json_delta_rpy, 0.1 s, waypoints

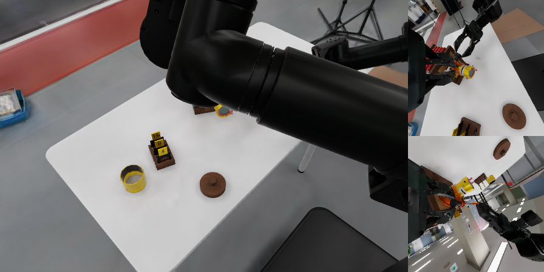R 535 -62 163, 64 77 -8, 41 -25 88, 28. L 533 39 202, 13 -48 -87, 24 86 -44, 10. Camera 73 535 789, 45 -44 -77, -70 -71 0

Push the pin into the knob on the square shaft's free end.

{"right": {"position": {"x": 0.7, "y": 0.3, "z": -0.1}, "rotation": {"roll": 0.1, "pitch": -0.1, "yaw": 0.0}, "grip": 0.00}, "left": {"position": {"x": 4.2, "y": -2.5, "z": -3.7}, "rotation": {"roll": 0.5, "pitch": -0.5, "yaw": 0.1}, "grip": 0.00}}
